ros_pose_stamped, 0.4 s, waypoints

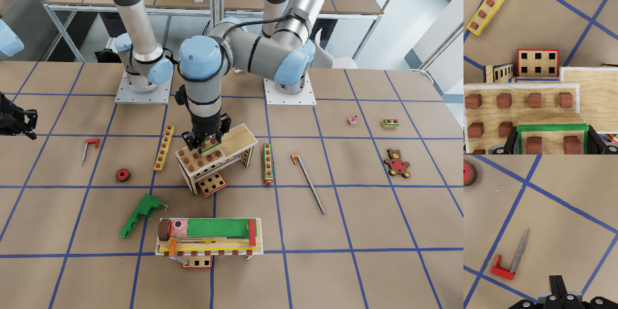R 457 -587 207, 0 0 -100, 50 -87 0, 0. L 514 -16 246, 0 0 -100, -53 85 0, 64. Camera 869 24 809, -50 5 -87, 2 100 4
right_pose: {position: {x: 0.4574, y: -0.5874, z: 0.2073}, orientation: {x: 0.966, y: 0.259, z: -0.001, w: 0.001}}
right_gripper: {position: 0.0000}
left_pose: {position: {x: 0.5141, y: -0.0160, z: 0.2457}, orientation: {x: -0.276, y: 0.961, z: 0.001, w: 0.001}}
left_gripper: {position: 0.0638}

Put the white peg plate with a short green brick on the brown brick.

right_pose: {position: {x: 0.4574, y: -0.5868, z: 0.2073}, orientation: {x: 0.966, y: 0.259, z: -0.003, w: 0.001}}
left_pose: {position: {x: 0.5119, y: -0.0260, z: 0.2357}, orientation: {x: -0.271, y: 0.962, z: 0.000, w: 0.005}}
left_gripper: {position: 0.0233}
